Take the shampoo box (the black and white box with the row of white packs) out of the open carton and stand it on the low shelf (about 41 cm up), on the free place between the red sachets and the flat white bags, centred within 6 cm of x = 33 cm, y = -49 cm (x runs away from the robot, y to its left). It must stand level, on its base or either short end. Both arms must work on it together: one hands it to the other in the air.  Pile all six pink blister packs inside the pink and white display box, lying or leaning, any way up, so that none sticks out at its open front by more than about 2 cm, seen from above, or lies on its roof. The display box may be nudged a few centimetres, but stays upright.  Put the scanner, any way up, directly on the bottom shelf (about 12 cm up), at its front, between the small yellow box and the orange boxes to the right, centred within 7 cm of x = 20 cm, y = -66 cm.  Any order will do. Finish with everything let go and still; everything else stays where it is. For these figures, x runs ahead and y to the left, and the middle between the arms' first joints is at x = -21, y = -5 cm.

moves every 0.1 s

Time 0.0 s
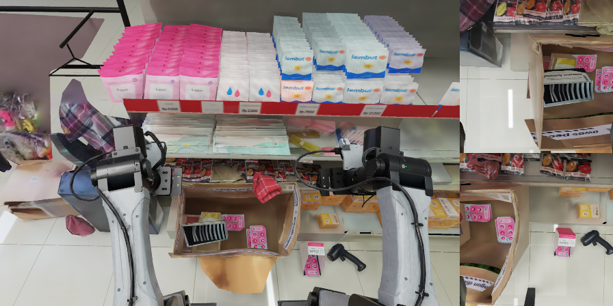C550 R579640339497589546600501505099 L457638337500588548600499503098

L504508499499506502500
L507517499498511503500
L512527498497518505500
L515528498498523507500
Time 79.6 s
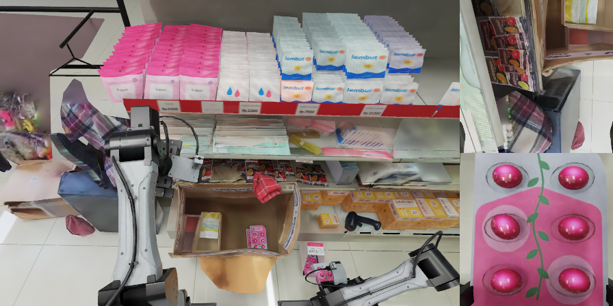C550 R609774299490593536599506512074 L465636345508591541490542410098

R502530492499506498490
R503529493500506497490
R505532494501506496490
R502537493501507496490
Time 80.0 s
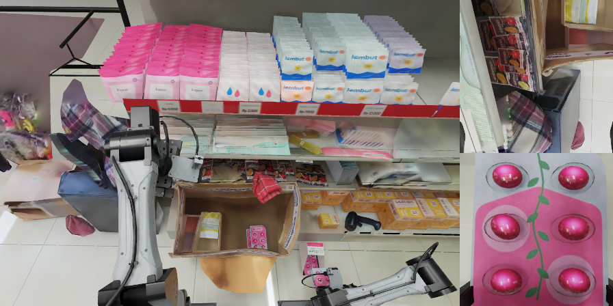C550 R610786297495593538600503505074 L465636345508591541490542410098

R498529494501506498490
R499523498503504498490
R504519501504503497490
R502518502505503498490
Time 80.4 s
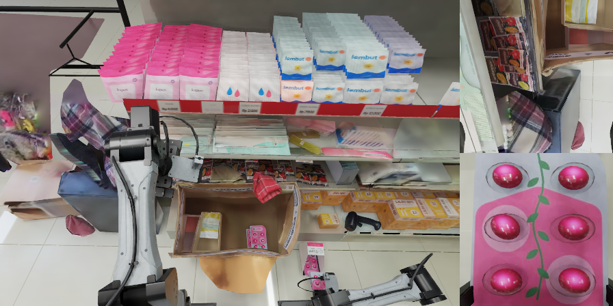C550 R610796295500592539600500500074 L465636345508591541490542410098

R497514503505502500490
R496511503504501501490
R497508503504501501490
R496504503503501502490
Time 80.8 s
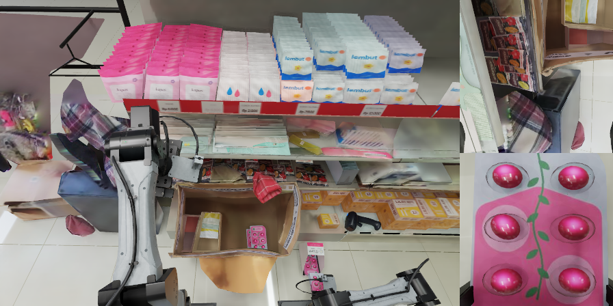C550 R610800295503591542600498498074 L465636345508591541490542410098

R495504503503500503490
R494504504504500503490
R494506504505500503490
R492506504505499503490
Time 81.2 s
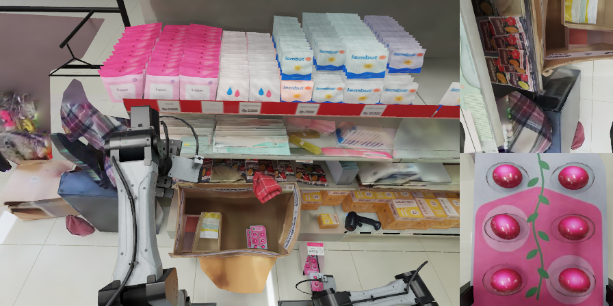C550 R611802296504589545600497497074 L465636345508591541490542410098

R492503503503499503490
R493500503502499503490
R493498502502498503490
R493498502502498503490
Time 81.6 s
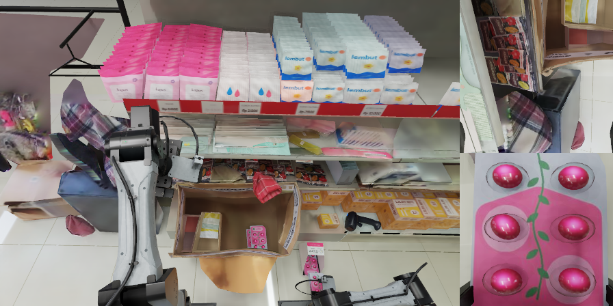C550 R611803296504589546600498496074 L465636345508591541490542410098

R493498502502498503490
R492498502501498503490
R492498501501498503490
R492498501501498503490
R492498501501498503490
R492498501501498503490
R492498501501498503490
R492498501501499503490
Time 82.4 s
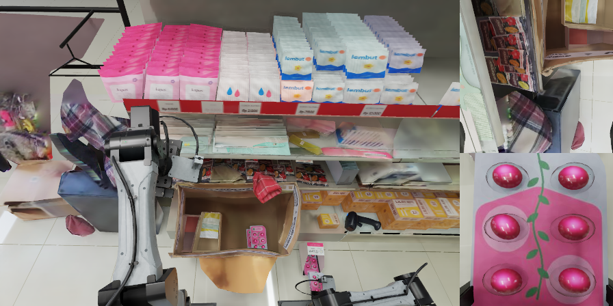C550 R610803297503588547600498497074 L465636345508591541490542410098

R494498501
R496498500
R496498500
R497498500
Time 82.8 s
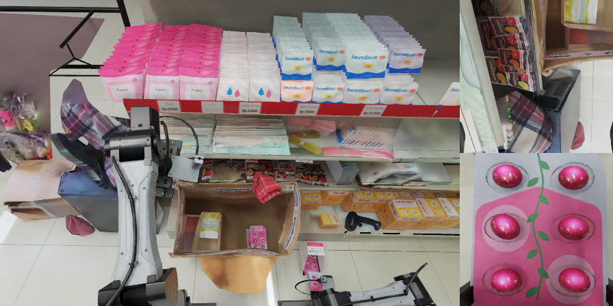C550 R610803297502588547600500497074 L465636345508591541490542410098

R497499500
R497499500
R497498500
R497499500
R497499500
R497499500
R497499500
R497499500
R497499500
R497499500
R498499500
R498499504
R498499507
R499499510
R500499513
R502500513
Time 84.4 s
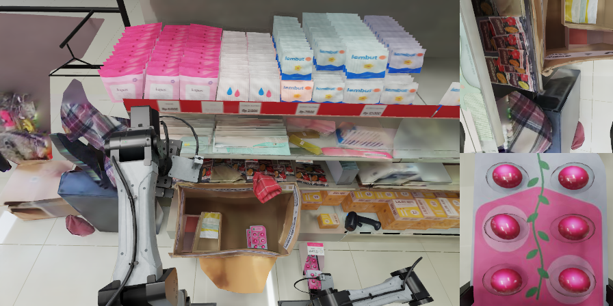C550 R608803299500588548600501499074 L465636345508591541490542410098

R503500513
R505500512501503499490
R506501512
R506502513
